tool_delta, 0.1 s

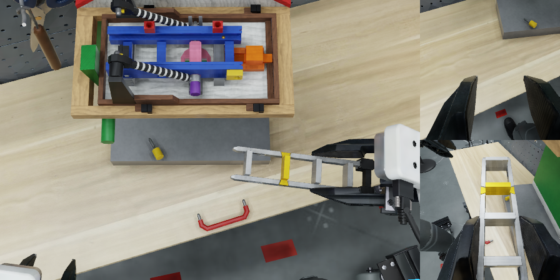R 118 586 124, -92 39 8, 9 1 100, 35. L -180 655 32, 10 62 78, 99 0 -12, 41. Camera 791, 0 96 26, 100 0 0

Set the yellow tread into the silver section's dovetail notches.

R527512480505502499465 L500496499502500500501
